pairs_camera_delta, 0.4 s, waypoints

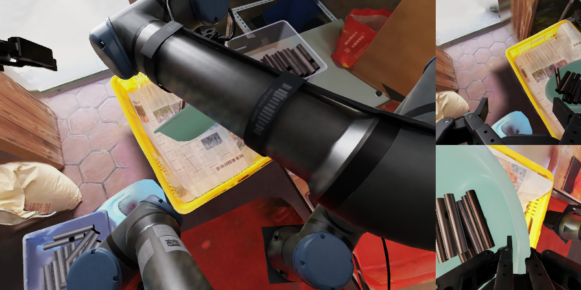R -27 -114 600, 31 63 71, 65 40 -64, 10. L -347 -146 385, -7 -13 99, 100 -3 6, 87. Camera 752, 3 -38 -92

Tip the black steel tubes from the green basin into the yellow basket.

R: position x=+14 y=+7 z=-17 rotation rx=-4.4 ry=+4.2 rz=-1.9 grip=-10
